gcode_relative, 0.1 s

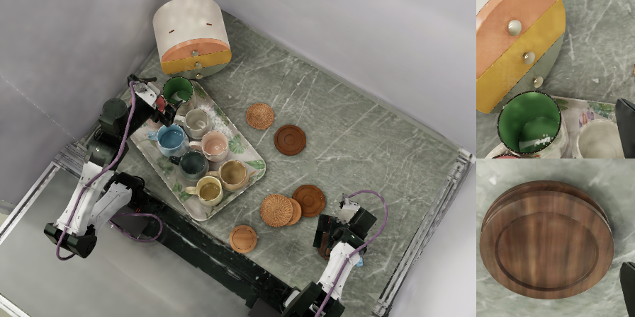R 239 -321 44, 24 9 -97, 37 -93 0, 92. L 282 316 331, 98 -8 -16, -10 -99 -13, 92. Camera -21 -125 1439, 22 15 -96, 56 -83 0

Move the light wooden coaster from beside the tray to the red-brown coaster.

T1 G91 G1 X-2.1 Y2.8 Z7.6 A0.0 B0.1 C-0.2 S92.4
